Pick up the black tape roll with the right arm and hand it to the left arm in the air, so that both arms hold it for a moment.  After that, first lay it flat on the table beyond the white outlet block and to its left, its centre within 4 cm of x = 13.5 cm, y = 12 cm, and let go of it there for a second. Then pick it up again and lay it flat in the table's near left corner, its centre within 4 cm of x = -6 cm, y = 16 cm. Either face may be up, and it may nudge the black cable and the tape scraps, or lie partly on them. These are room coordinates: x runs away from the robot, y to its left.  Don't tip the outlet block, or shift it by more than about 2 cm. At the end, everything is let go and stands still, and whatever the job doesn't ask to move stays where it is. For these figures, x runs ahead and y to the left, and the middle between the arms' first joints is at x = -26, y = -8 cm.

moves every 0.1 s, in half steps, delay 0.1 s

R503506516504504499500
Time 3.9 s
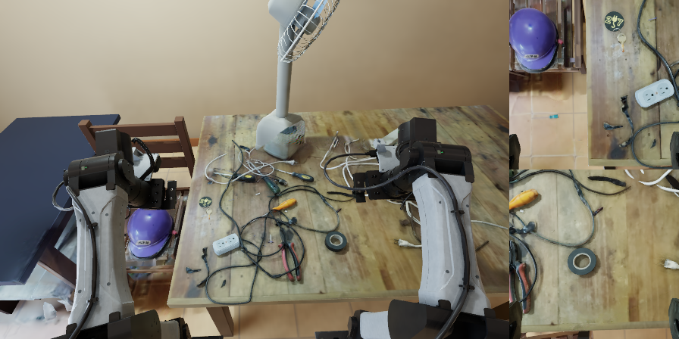C546 R574624351499589546600500502098 L436623347497588547600502503098

R504514534508508499500
R495552540508514501500
R485582541508516501500
R477608531511518502500
R476604527516520501500
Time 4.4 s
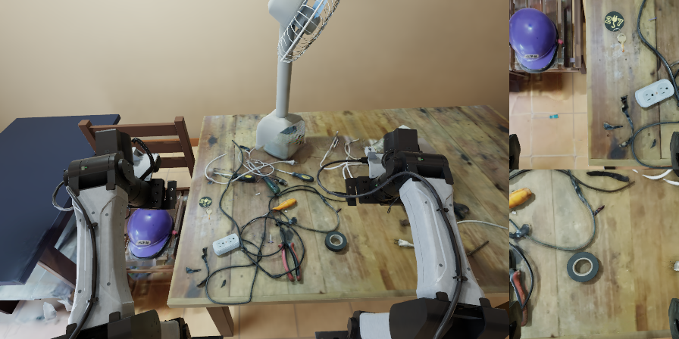C546 R572636355500590544600501498098 L436623347497588547600502503098

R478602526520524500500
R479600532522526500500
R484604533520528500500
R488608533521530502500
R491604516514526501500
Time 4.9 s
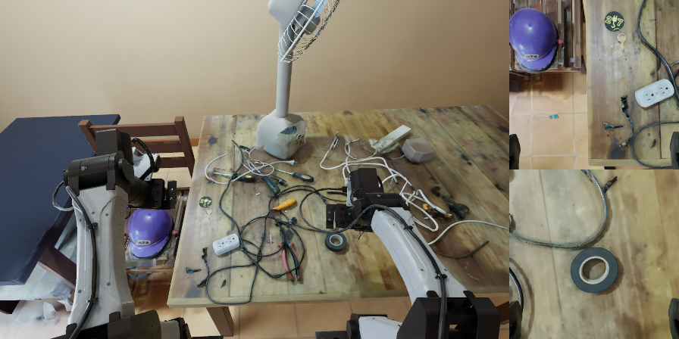C546 R566665355504590543599501488098 L436623347497588547600502503098

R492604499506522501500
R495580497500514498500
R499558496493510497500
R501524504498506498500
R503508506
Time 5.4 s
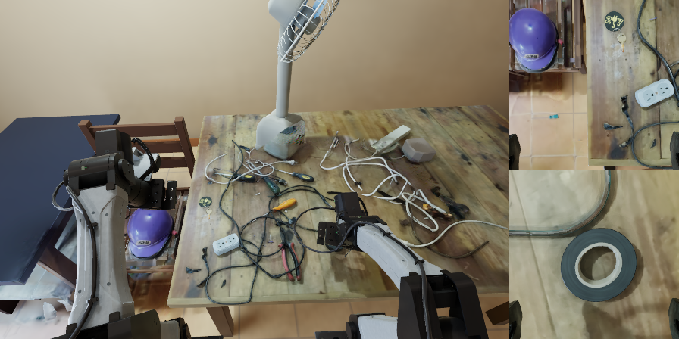C546 R564684352508591540598501479098 L436623347497588547600502503098

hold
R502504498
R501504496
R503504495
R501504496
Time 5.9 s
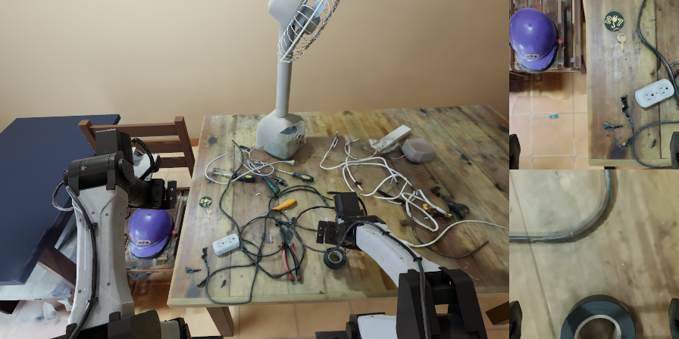C546 R565684353508591541598501479098 L436623347497588547600502503098

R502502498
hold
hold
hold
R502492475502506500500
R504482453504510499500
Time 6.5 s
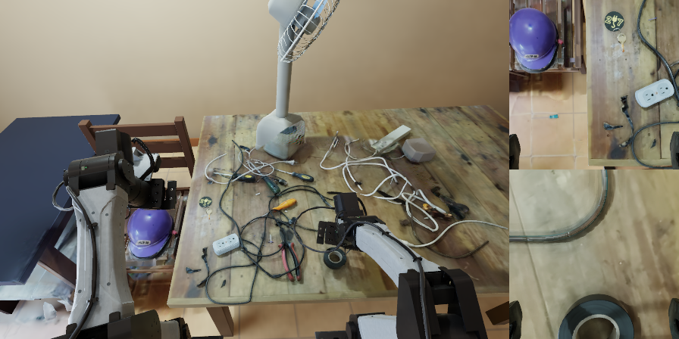C546 R565684352509591540597500478098 L436623347497588547600502503098

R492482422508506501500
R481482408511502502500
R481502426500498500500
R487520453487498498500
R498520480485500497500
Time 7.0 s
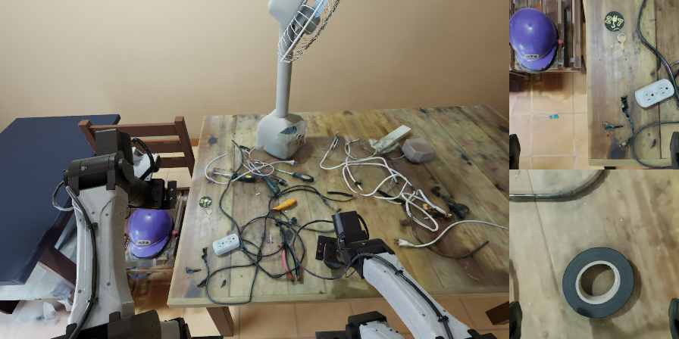C546 R561682340508589546598502478098 L436623347497588547600502503098

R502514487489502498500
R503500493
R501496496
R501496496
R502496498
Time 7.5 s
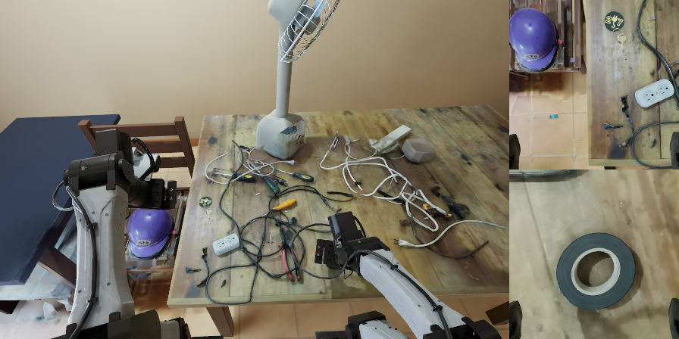C546 R561685338509591540597500478098 L436623347497588547600502503098

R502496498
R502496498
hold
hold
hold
